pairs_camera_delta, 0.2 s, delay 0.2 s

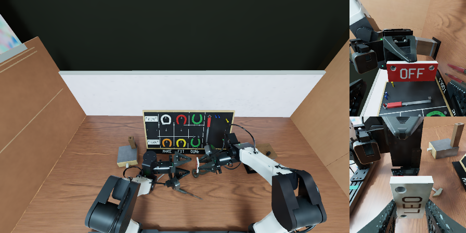R 120 230 687, -94 29 17, -5 -62 78, 34. L 62 233 676, 100 -3 6, -1 79 61, 93. Camera 849, -2 -70 -72

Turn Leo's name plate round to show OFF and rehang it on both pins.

R: position x=+0 y=+1 z=-12 rotation rx=-0.8 ry=-1.4 rz=+1.2 grip=-34 | L: position x=+0 y=+0 z=+0 grip=+1
